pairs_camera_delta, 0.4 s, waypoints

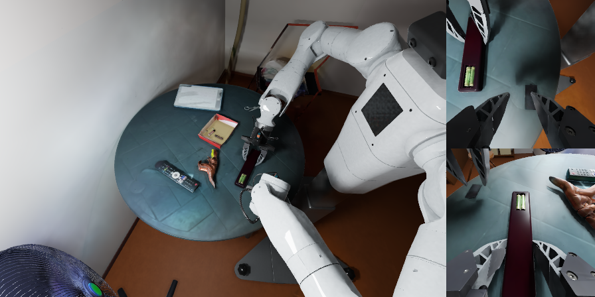R 127 54 861, -27 89 36, -89 -38 25, 47. L 162 190 739, 17 26 95, 88 39 -27, 40. Camera 753, 0 -57 -82

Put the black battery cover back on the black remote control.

R: position x=+1 y=+1 z=+2 rotation rx=+0.2 ry=+0.1 rz=-0.1 grip=-10 | L: position x=+20 y=+19 z=-13 rotation rx=+0.0 ry=+0.6 rz=+0.3 grip=-1
